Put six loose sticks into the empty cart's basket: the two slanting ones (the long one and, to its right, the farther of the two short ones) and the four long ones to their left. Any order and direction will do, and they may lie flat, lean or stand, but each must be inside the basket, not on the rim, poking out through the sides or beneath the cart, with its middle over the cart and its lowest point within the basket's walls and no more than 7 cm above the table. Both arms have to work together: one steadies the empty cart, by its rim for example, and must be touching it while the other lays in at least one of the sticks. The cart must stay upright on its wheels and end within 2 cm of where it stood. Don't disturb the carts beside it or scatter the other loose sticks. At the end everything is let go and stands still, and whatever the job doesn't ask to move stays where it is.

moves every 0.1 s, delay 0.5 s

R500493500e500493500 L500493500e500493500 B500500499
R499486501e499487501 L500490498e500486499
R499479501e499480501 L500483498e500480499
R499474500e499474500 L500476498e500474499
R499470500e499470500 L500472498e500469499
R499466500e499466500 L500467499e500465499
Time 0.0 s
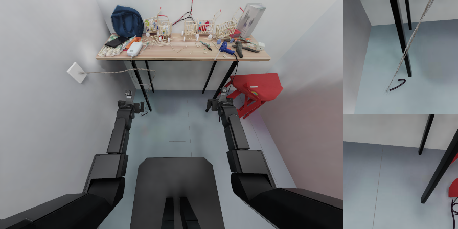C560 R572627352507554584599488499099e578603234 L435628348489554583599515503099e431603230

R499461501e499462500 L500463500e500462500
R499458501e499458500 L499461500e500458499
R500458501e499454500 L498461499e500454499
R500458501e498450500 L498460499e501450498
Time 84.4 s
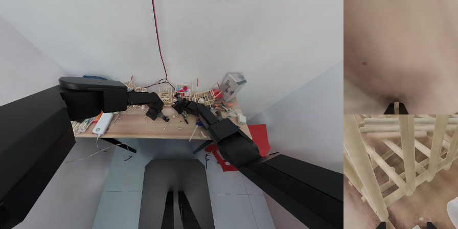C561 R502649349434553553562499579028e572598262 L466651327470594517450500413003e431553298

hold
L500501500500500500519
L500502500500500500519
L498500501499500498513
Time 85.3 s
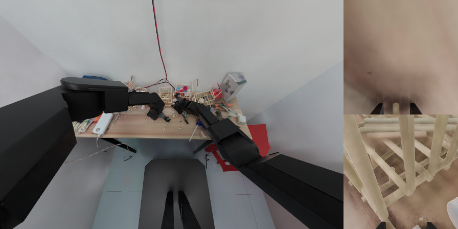C561 R502649349434553553562499579028e572598262 L468652326472594517450500413020e431553298

L476490518496498492500
L476492518497497492500
L475494516497496493500
L474495514497497494500
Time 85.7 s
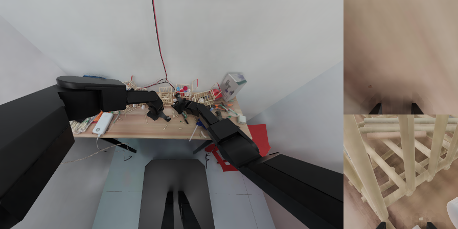C561 R502649349434553553562499579028e572598262 L470652324485599508448499414021e430551298

L474497515498498497500
L475498515499498498500
L476499512
L479499509501498504500
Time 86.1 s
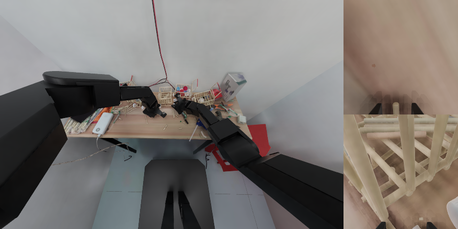C561 R502649349434553553562499579028e572598262 L469650326502600498448500415021e426548298

L482498508502498503500
L483498508502498503500
L483497506501499503500
L483497506501499503500
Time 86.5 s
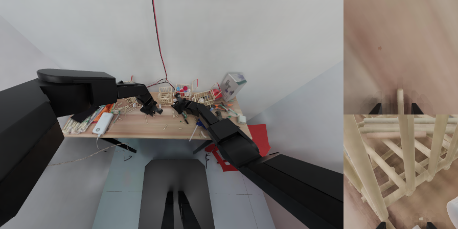C561 R502649349434553553562499579028e572598262 L467650328513599493449500414021e424546298

L486498506502499502500
L491499504
L496500500
hold
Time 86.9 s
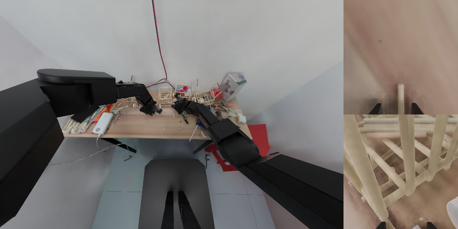C561 R502649349434553553562499579028e572598262 L466650328512599493449500414021e424546298

hold
hold
L499502501500499500500
L498504501
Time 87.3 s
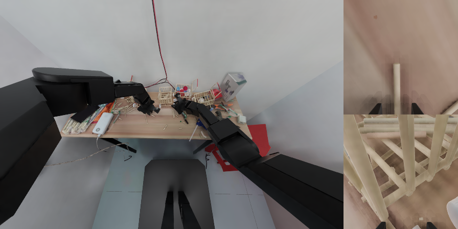C561 R502649349434553553562499579028e572598262 L462649330510599494450500413021e423545298

L498507501
L500509499
L502509497
L506510496
L508512494
L509513493
L510510493
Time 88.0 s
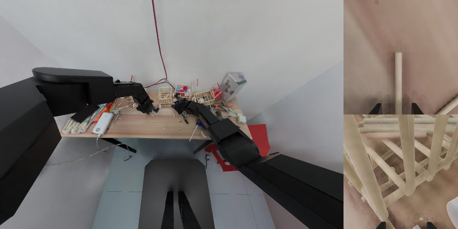C561 R502649349434553553562499579028e572598262 L460650331510599496451501413021e423545298

L510507494
L500500500500500500500
hold
L501500499
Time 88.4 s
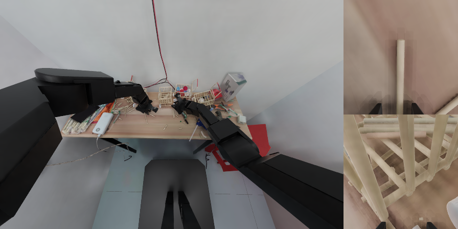C561 R502649349434553553562499579028e572598262 L458652332509599496452501412021e424546298

L502502497
L502503496499500500483
L502504497499500500483
L503504497500500499493
L502502498
L503502497
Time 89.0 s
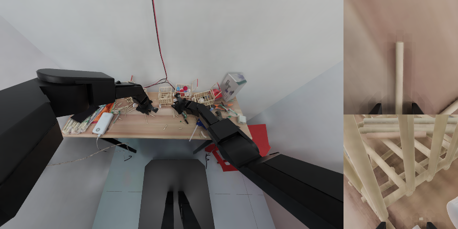C561 R502649349434553553562499579028e572598262 L458652332510599496452501412022e424546298

L502502497
L502497496
L502493497
L502488497
